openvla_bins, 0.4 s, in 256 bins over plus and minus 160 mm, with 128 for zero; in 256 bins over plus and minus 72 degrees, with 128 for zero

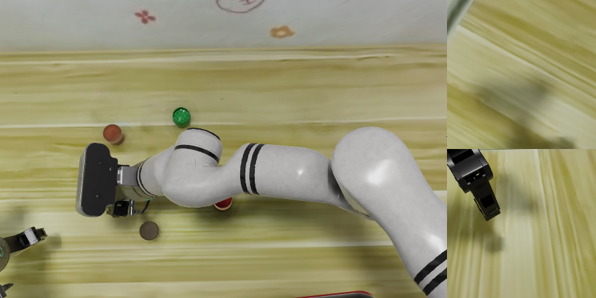R -202 80 823, -52 20 83, 0 -97 23, 34. L -329 158 759, -8 10 99, 86 -49 12, 46. Camera 863, 0 -23 -97

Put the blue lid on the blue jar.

127 130 129 128 129 128 184 128 128 128 128 128 128 183
